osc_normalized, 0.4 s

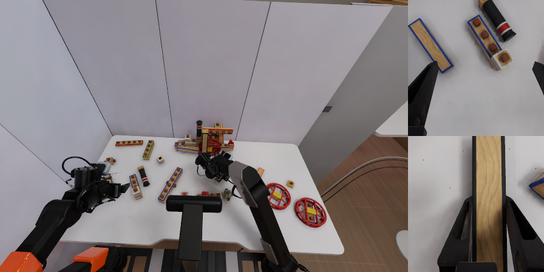R 405 -146 26, 53 -45 -72, -63 -78 3, 31. L 225 327 175, 69 -1 -72, -3 -100 -1, 97. Camera -100 -13 808, 70 -1 -72, 3 -100 4

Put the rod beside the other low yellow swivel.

[-0.306, -0.166, 0.151, 0.016, 0.017, -0.047, 0.99, 0.000, 0.000, 0.000, 0.000, 0.000, 0.000, -1.00]
